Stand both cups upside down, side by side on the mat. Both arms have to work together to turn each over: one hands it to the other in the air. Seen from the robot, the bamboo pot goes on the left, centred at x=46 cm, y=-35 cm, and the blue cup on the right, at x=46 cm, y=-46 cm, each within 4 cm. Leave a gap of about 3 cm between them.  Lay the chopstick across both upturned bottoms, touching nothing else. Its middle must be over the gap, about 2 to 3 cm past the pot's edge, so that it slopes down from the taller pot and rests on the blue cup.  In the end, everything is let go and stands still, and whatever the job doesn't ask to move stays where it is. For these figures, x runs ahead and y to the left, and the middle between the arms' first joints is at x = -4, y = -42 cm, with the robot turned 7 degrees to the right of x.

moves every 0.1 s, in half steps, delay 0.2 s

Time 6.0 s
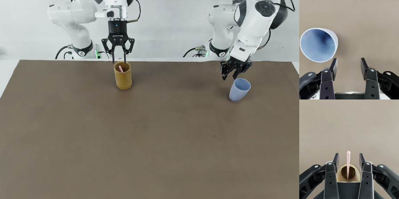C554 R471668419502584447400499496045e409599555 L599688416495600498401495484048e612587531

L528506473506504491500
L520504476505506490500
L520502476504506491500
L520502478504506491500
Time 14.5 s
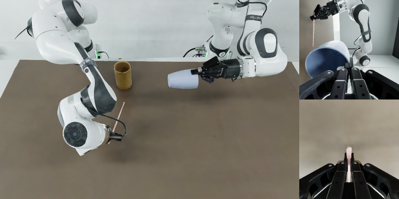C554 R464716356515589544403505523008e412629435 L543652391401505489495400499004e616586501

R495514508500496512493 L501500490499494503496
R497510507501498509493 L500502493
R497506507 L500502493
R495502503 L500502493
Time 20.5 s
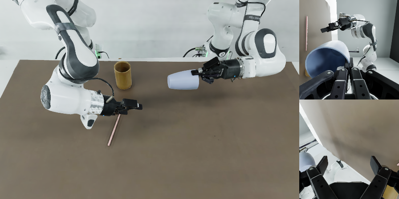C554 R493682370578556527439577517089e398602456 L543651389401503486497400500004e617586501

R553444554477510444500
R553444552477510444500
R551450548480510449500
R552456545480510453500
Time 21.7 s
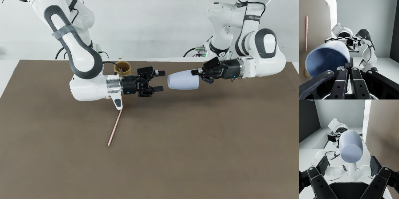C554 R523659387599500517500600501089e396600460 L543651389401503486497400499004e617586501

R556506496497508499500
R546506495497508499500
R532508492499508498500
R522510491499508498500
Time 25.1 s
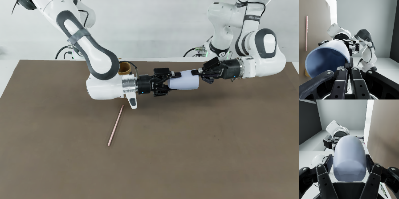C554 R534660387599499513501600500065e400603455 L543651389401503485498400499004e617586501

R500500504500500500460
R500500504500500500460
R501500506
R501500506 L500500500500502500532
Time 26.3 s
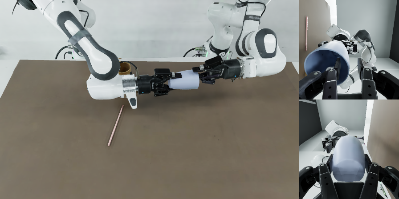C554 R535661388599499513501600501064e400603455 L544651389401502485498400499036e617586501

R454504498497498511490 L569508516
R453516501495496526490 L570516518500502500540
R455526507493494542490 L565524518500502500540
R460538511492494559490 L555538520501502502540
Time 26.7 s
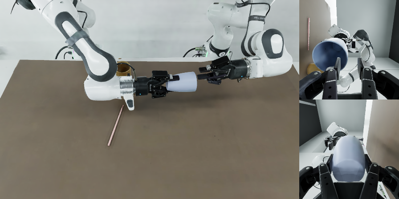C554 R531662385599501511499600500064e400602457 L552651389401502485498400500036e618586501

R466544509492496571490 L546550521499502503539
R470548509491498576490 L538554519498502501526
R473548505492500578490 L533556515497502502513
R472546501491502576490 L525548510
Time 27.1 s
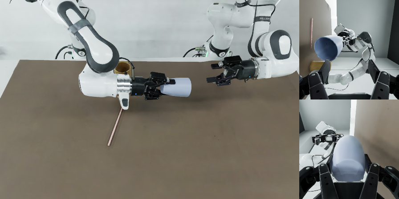C554 R527670385595528514472596495064e403598462 L560654391401501484500400498087e619586500

R471542495490504575490 L520540509
R470542490491504572490 L512532509
R471542487491504572490 L508524509496504498500
R471540483491504569490 L507520507496504498500
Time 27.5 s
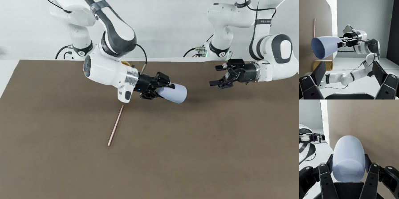C554 R524678386578561512439579490064e410594468 L562658391401500484501400498088e619586498

R471540480490506567490 L507518507496504498500
R471540480488506568490 L507518507
R472542482490504567490 L507518507
R474542481491504569490 L507518507
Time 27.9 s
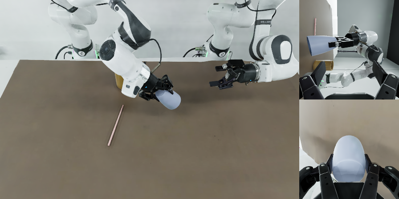C554 R521686386552585508416553486064e416595469 L562658391401500484500400498088e619586498

R475544475490506567490 L507518507
R477548470491506562490 L508516505
R479550466491508557490 L504512502
R482550467492508545490 L500508500
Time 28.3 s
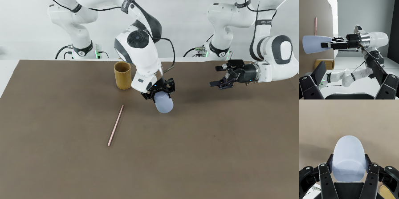C554 R518692387525597505405525483064e421597467 L563659392401500485500400499088e619586497

R485550465492508533490 L498504501
R486546466494508520490
R485540469492508514490
R485526472493508511490
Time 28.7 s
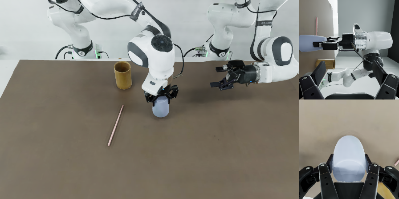C554 R517701387505600503402506483064e427602462 L563660392401500485500400499088e619587496

R488516472492508510490
R490504473493508507490
R492498472492508505490
R492496472492508505490
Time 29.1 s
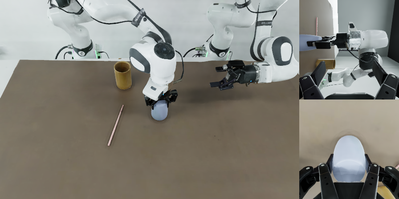C554 R516706386502600505401503483064e429604460 L563660392401500486500400499088e619587496

R490496473492508505490
R491496475492508505490
R491496475492506505490
R491496475492506505490
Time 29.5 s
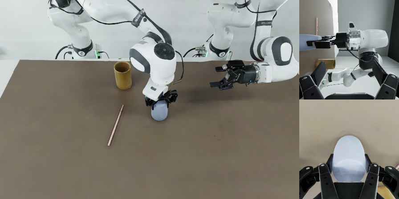C554 R516706386502600504401503483064e429604460 L563661392401501486500400500088e619587496

R491496475492506505490
R491496475492506505490
R491496475492506505490
R493498478492506505490
R498500485495506503490
R499500491
R500502496
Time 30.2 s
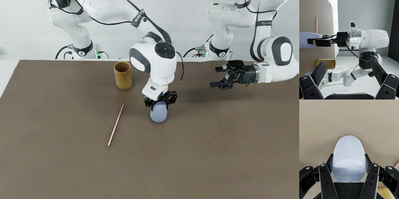C554 R515706384500600501401500485064e429604460 L563661392401501486500400500088e619587496

hold
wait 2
R501506497
R502510496
R502514496
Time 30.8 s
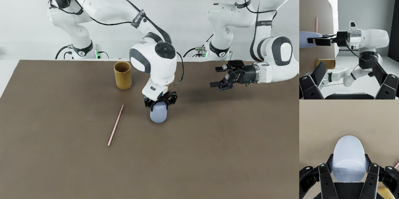C554 R515706383500600501401500486064e429605460 L563661392401501486500400500088e619587496

R502518496
R501518497
R502518499
R500500500
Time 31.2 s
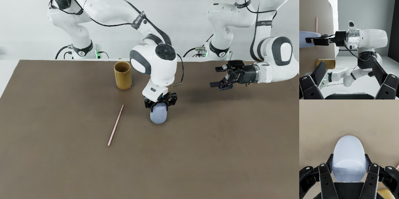C554 R515708383500600501401500486064e430605459 L563661392401501486500400500088e619587496

hold
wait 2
R500500500500500500525
R500500500500500500525
R500500500500500500525
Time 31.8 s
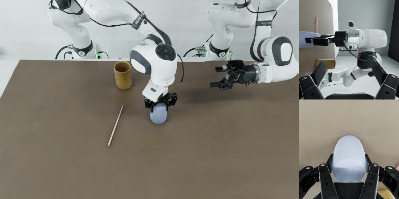C554 R515708383500600501401500486064e430605459 L563661392401501486499400500088e619587496

R500498500500500500517
R500488500500500500505
R500478500
R498450501
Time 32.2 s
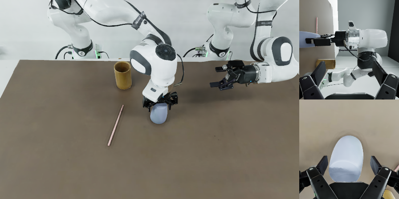C554 R515707383500600500401500487089e430605459 L563661392401501486499400500088e619587496

R496422505
R493390511
R492366517
R482368539
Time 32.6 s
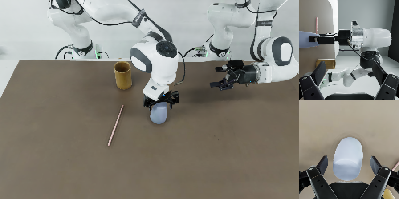C554 R516700380500600499401500487089e429604461 L563661392401501486499400500088e619587496

R471380560506498499500
R448416594508496497460
R425446622508494497460
R399474648506494499461
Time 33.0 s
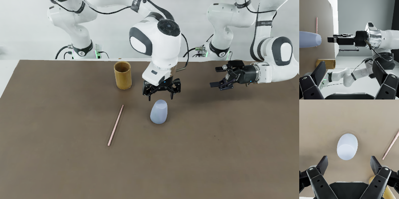C554 R515682384500600498401499489088e427598468 L563661392401501486499400500088e619587496

R379490665504494500477
R370498673502496499493
R363502674
R364504672
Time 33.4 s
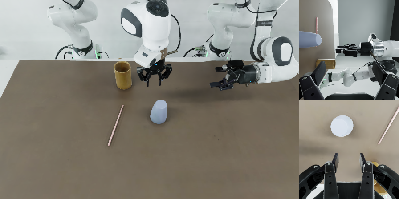C554 R506677399500600501401501487048e421590482 L563661392401501486499400500088e619587496

R365504666
R380514640
R397524618
R430542581499498494500
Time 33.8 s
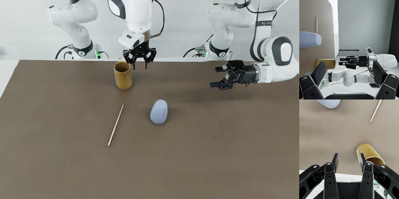C554 R489677425499600502401499487048e413585510 L563661392401501486499400500088e619587496

R457556552500496493500
R476554529501496494500
R486546518503496493500
R492528514503496493500
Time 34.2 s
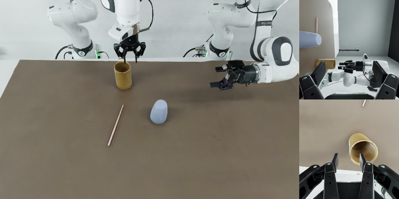C554 R481681433499600500401499488048e408586524 L563661392401501486499400500088e619587496

R497516514503496493500
R500510514504496495500
R500508514504496495500
R500508514504496495500
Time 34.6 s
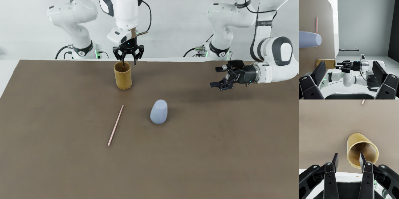C554 R480685433499600499401499488048e408586524 L563661392401501486499400500088e619587496

R500508514504496495500
R500508514504496495500
R498506513502498496500
R495504508
R496500505
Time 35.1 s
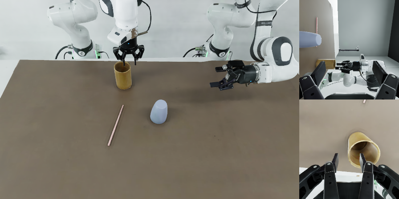C554 R480686435500600501401500486048e408586524 L563661392401501486499400500088e619587496

R495498503
R497496502
R497496502
R497496502
R497496502
R497496502
R495496503
R494496501
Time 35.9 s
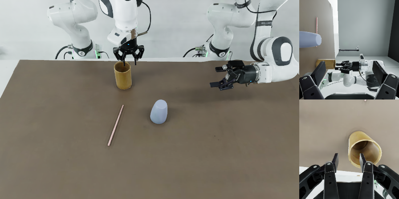C554 R480686435501600502401501486048e408586524 L563661392401501486499400500088e619587496

R494498501
R496498500
hold
hold
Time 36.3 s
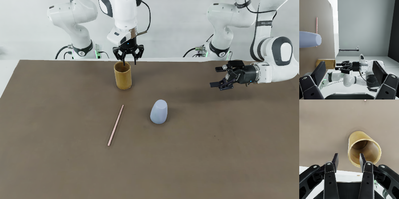C554 R480686435501600501401501486048e408586525 L563661392401501486499400500088e619587496

hold
R497512499
R497524499
R497540499
R499552498
R501554497
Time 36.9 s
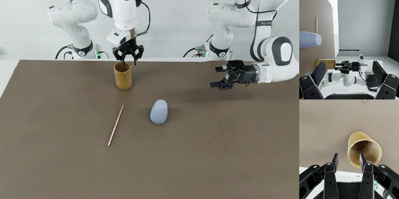C554 R480687435501600501401501486048e408586525 L563661392401501486499400500088e619587496

R502552496
R505542497
R507532496
R508522495504500500460
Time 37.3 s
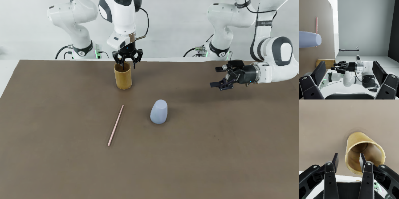C554 R478695436501600499401501486048e408586525 L563661392401501486499400500088e619587496

R510516494503500501460
R510512494503500501460
R508510495503500501470
R507510493503500501485
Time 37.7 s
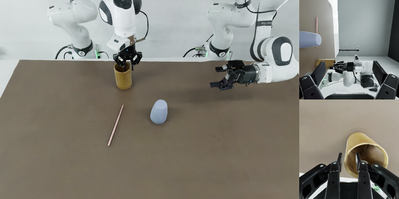C554 R479696436501600499401501486016e409586524 L563661392401501486499400500088e619587496

R506510494503500501494
R507510493503500501495
R507508493503500501495
R507500493
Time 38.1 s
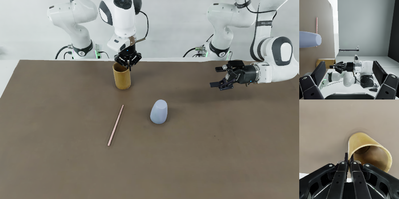C554 R479696436501600499401501486006e409586524 L563661392401501486499400500088e619587496

R507492493
R507468493
R507442493
R509412492503500498495
R510390489504500495495
R520390478505500485495
R531398471506500475495
R548420456509500461495
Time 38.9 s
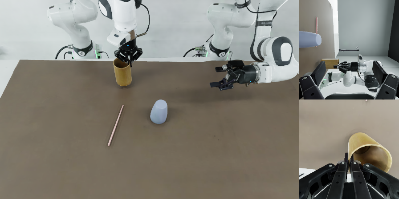C554 R481685435504600500401504486006e407586526 L563661392401501486499400500088e619587496

R561436446511500453495
R573450436513500445495
R584458427512498440495
R593466423514498439495
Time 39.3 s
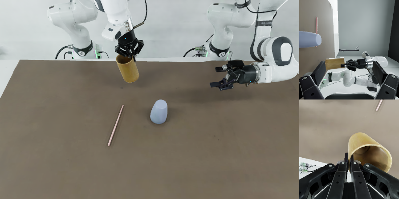C554 R487674430524597502404524486006e406586526 L563661392401501486499400500088e619587496

R596470419516498438495
R599472417516498438495
R598470415515498437495
R597470414513498438495
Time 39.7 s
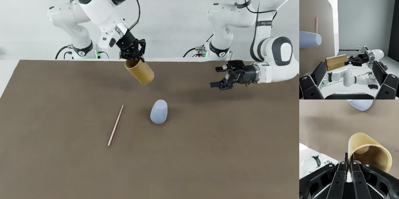C554 R498667421555584506417555488006e405585519 L563661392401501486499400500088e619587496

R597470414514498439495
R599472413514496439495
R599470417514494439495
R600470414515494437495
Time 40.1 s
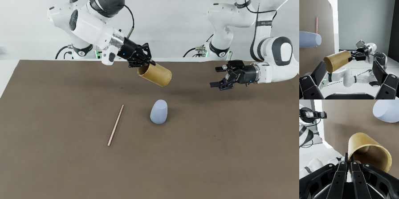C554 R511661409582557508444582491006e408584504 L563661392401501486499400500088e619587496

R600472414515494437495
R593476419514494439495
R588480422513494445495
R574486430511494453495
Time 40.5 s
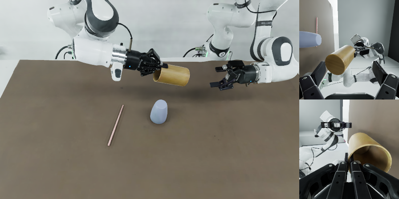C554 R522655400595530511471595495006e412586492 L563661392401501486499400500088e619587496

R564490439508494460495
R548494452507494470495
R534498464508494479495
R523502476506494487495
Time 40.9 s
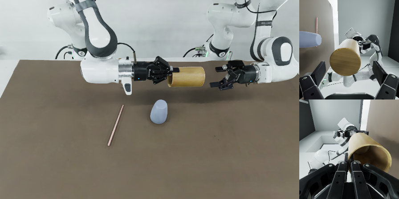C554 R532651392599506511494600498006e418590479 L563661392401501486499400500088e619587496

R516504483505494492495
R511506488504494495495
R510508489505496497495
R508510490505496497495
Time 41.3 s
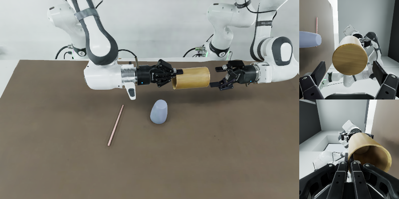C554 R534650389599500512500600498006e419592475 L563661392401501486499400500088e619587496

R509512492505496497495
R509512492505496497495
R509512492505496497495
R509514492505494497495
R507514493505494497495
R507512493505496497495
R506512491505496497495
R506508491503496498495
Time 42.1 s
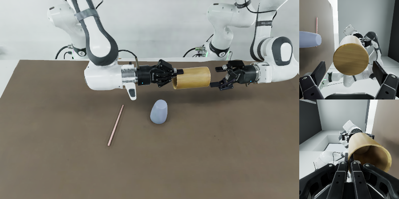C554 R535650389599500512500600499006e420593474 L563661392401501486499400500088e619587496

R506508494503496498495
R506508494503496498495
R506508494503496498495
R506508494503496498495
R506508494503496498495
R506510494503496498495
R506510494503496498495
R506510494
R504508495
R504506495
